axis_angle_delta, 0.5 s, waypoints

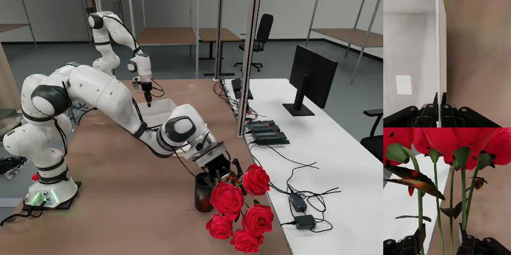R 766 -796 270, 51 -57 -65, -85 -23 -47, 53. L 345 221 137, 4 -9 -99, -37 92 -10, 4. Camera 594 -1415 886, 3 87 -50, 100 -4 0

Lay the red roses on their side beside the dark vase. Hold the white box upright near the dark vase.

right position: 1.0 -1.0 -9.0; rotation: 0.96 -0.23 -0.15 16.0; gripper: 1.4
left position: -2.8 -7.4 -1.0; rotation: -0.02 0.00 -1.00 16.8; gripper: 0.0
